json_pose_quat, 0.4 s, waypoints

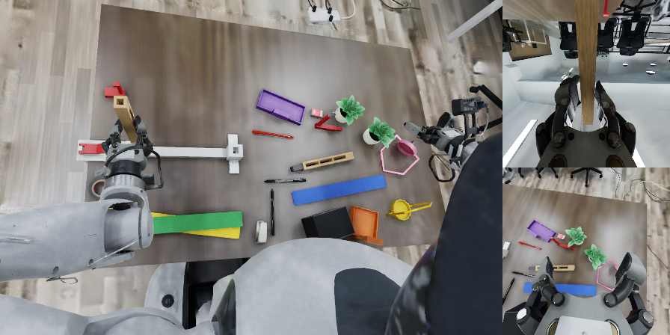R 434 -469 267, 82 16 -56, 19 -98 0, 121. L 405 301 220, 96 2 -29, -3 100 -3, 26. Camera 141 208 875, 24 -26 -94, -6 -96 26
{"right": {"position": [0.434, -0.469, 0.267], "rotation": [0.045, -0.879, -0.083, -0.468], "gripper": 0.121}, "left": {"position": [0.405, 0.301, 0.220], "rotation": [0.594, -0.021, 0.804, -0.005], "gripper": 0.026}}

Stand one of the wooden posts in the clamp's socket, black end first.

{"left": {"position": [0.403, 0.308, 0.207], "rotation": [0.604, -0.001, 0.797, 0.002], "gripper": 0.000}}
